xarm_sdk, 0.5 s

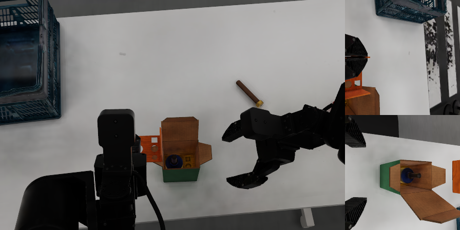R 369 -130 95, 3 58 -81, 100 -6 -1, 84. L 396 81 218, 71 -1 -70, -7 -100 -5, 2. Camera 146 19 905, 39 -4 -92, -11 -99 0
right.set_servo_cartesian([368.8, -129.6, 94.6, -179.3, -35.6, 86.0])
right.set_gripper_position(703)
left.set_servo_cartesian([396.4, 81.3, 218.1, -175.6, -45.4, -7.3])
left.set_gripper_position(17)

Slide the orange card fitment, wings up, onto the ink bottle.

right.set_servo_cartesian([368.6, -129.6, 94.6, -179.2, -35.7, 85.9])
right.set_gripper_position(698)
left.set_servo_cartesian([388.4, 34.1, 202.7, -175.9, -44.8, -6.5])
left.set_gripper_position(0)
